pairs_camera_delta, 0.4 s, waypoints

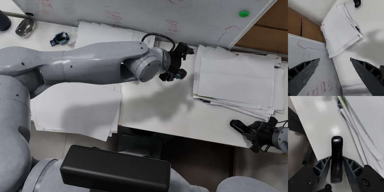R 400 135 850, -26 -2 96, 61 -77 15, 28. L 148 -123 788, 65 -11 75, -44 75 50, 81. Camera 899, 0 -19 -98

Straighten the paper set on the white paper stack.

R: position x=+0 y=+1 z=+3 rotation rx=+0.2 ry=+0.0 rz=+0.0 grip=+14 | L: position x=+1 y=-4 z=-5 rotation rx=+0.6 ry=+0.4 rz=-0.1 grip=+1
